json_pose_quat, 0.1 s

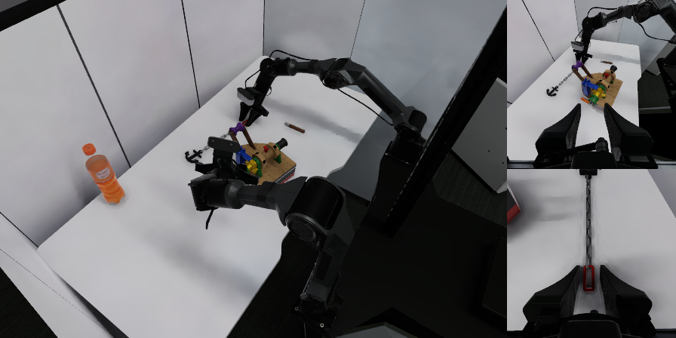R 543 -160 13, 13 56 -82, 97 -23 1, 31. L 341 165 210, 26 -77 -58, -95 -32 -1, 39. Camera -38 620 937, 36 -51 -78, -82 -57 0
{"right": {"position": [0.543, -0.160, 0.013], "rotation": [0.184, -0.746, -0.594, -0.237], "gripper": 0.031}, "left": {"position": [0.341, 0.165, 0.210], "rotation": [0.265, 0.721, -0.520, 0.374], "gripper": 0.039}}

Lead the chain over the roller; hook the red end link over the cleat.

{"right": {"position": [0.542, -0.160, 0.013], "rotation": [0.183, -0.749, -0.592, -0.235], "gripper": 0.030}, "left": {"rotation": [0.265, 0.720, -0.520, 0.374], "gripper": 0.040}}
